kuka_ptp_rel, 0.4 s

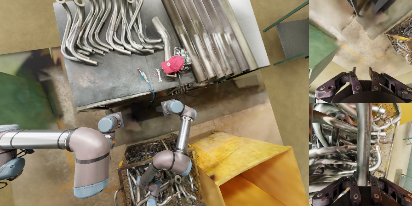R joints -128 -24 55 -146 -71 46, -865 87 -51, -52 -1 -85, -84 -20 51, 39. L joints 166 -104 111 -115 -65 -54, -131 802 330, -34 38 -86, -71 -70 -2, 47. Camera 37 -23 992, 5 -12 -99, -24 -97 11

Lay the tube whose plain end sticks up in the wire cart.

R: PTP_REL {A1 0.14, A2 11.95, A3 -6.64, A4 -5.37, A5 -0.06, A6 0.13}
R: GRIP(0.0)
L: GRIP(47.3)
